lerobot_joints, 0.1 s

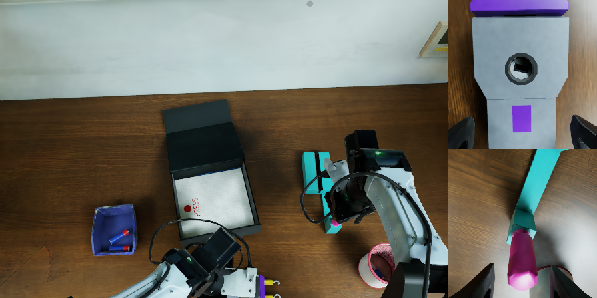R joints -4 102 79 -68 1 -21, 322 -277 120, -1 -1 -100, 29 -96 1, 40. L joints -47 94 48 -31 14 45, 180 -4 40, -4 -33 -94, -100 7 2, 67. Camera 60 -7 941, 47 0 -88, -3 -100 -1
{"right_j1.pos": -4.3, "right_j2.pos": 101.9, "right_j3.pos": 79.1, "right_j4.pos": -68.2, "right_j5.pos": 1.1, "right_j6.pos": -20.8, "right_grip.pos": 39, "left_j1.pos": -47.3, "left_j2.pos": 94.0, "left_j3.pos": 48.1, "left_j4.pos": -30.8, "left_j5.pos": 13.6, "left_j6.pos": 45.1, "left_grip.pos": 65}

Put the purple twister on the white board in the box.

{"right_j1.pos": -4.1, "right_j2.pos": 99.7, "right_j3.pos": 81.8, "right_j4.pos": -70.7, "right_j5.pos": 1.4, "right_j6.pos": -20.6, "right_grip.pos": 39, "left_j1.pos": -47.3, "left_j2.pos": 94.0, "left_j3.pos": 48.1, "left_j4.pos": -30.8, "left_j5.pos": 13.6, "left_j6.pos": 45.2, "left_grip.pos": 64}
